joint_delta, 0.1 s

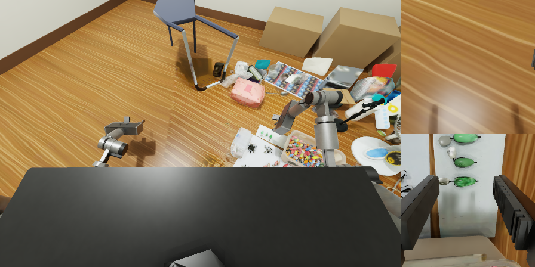R joints 130 -67 -99 -72 20 100 -61, 545 -446 139, 17 -8 -98, 85 -49 19, 36. L joints -79 -88 104 -101 17 43 -21, 601 392 116, 76 0 -65, -1 -100 -1, 92. Torso joints 11. Base. Camera 144 -1 833, 46 -1 -89, 0 -100 1

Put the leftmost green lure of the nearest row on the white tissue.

R493504503460499525509499 B500500500
